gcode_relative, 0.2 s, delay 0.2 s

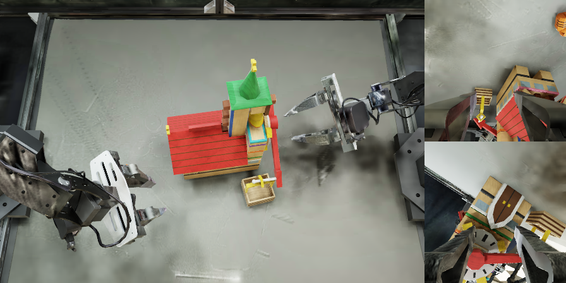R 84 -150 78, -13 91 -40, -79 -34 -52, 44. L -79 115 123, 21 -44 -87, 91 42 0, 45. Camera -267 12 839, 38 0 -92, 1 -100 0

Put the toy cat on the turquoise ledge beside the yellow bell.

T1 G91 G1 X0.0 Y0.0 Z0.0 A0.3 B-1.2 C0.4 S44.0
T2 G91 G1 X3.3 Y11.5 Z-3.0 A0.1 B0.3 C1.7 S45.4
